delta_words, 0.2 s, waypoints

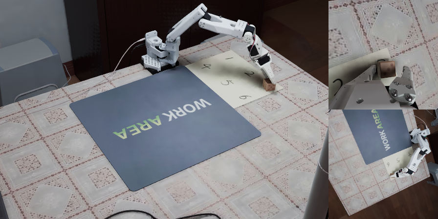R 312 819 1182, 43 89 -17, 16 -26 -95, 47. Camera 855, 0 62 78, 100 0 0

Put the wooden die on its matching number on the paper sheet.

R left 24 up 47 away 11 tipleft 1 open 11
